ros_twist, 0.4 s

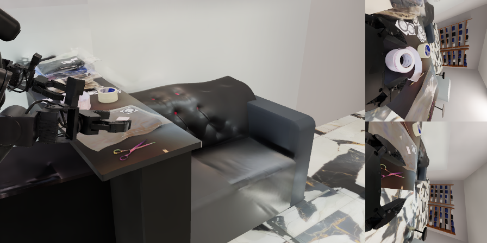R 373 -319 494, 92 30 -26, 31 -95 1, 103. L 324 292 389, 83 -37 -43, -41 -91 0, 103. Camera 52 -1306 944, 43 80 -41, 88 -48 0

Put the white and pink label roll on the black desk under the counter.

right_twist: {linear: {x: 0.000, y: 0.000, z: 0.000}, angular: {x: 0.00, y: 0.00, z: 0.00}}
right_gripper: {position: 0.103}
left_twist: {linear: {x: 0.021, y: -0.008, z: -0.040}, angular: {x: 0.00, y: 0.00, z: 0.00}}
left_gripper: {position: 0.103}
